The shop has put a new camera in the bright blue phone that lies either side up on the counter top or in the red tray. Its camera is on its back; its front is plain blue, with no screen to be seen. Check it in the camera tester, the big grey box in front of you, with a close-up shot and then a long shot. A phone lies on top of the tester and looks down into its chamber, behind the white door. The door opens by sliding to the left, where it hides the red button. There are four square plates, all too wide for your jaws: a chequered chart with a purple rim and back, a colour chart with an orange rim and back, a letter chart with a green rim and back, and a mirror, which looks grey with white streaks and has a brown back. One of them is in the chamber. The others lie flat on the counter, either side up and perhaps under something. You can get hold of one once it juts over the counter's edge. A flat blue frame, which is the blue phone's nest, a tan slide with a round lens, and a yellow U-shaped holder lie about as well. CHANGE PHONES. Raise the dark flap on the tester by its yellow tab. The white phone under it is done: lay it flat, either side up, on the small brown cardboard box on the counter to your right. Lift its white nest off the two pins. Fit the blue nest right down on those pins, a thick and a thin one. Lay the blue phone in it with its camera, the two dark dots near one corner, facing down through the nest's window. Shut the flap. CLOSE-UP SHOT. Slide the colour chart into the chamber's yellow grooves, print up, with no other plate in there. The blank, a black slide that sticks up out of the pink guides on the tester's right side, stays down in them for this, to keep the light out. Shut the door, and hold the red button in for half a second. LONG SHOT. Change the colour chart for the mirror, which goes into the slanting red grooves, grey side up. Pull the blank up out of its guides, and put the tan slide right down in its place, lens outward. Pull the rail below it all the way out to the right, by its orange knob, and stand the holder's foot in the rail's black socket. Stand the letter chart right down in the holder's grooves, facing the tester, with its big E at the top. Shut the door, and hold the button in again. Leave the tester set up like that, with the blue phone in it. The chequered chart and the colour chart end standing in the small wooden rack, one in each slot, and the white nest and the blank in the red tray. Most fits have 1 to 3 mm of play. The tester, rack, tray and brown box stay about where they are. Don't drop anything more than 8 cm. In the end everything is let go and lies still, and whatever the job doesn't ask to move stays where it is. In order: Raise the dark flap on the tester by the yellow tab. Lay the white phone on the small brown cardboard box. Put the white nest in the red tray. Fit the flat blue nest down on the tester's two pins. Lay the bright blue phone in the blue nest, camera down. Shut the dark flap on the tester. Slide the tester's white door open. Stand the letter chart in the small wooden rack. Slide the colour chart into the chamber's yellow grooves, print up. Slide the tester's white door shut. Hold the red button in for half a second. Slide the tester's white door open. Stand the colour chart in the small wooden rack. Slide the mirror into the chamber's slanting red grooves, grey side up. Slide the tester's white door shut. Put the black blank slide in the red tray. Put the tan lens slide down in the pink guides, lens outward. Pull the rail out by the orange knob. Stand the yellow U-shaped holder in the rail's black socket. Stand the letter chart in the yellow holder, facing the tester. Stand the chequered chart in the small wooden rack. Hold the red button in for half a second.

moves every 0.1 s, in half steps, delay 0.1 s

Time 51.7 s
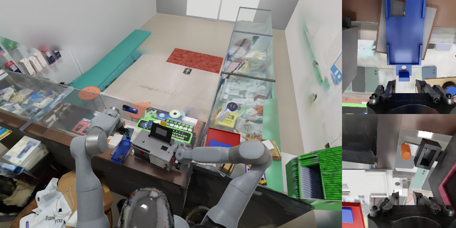C548 R529781409509586549402500518028e591667344 L420774444507597525404500526041e420654346

R504524516
R504524514
R504524514
R503514508498502500473
R504506503498502500473
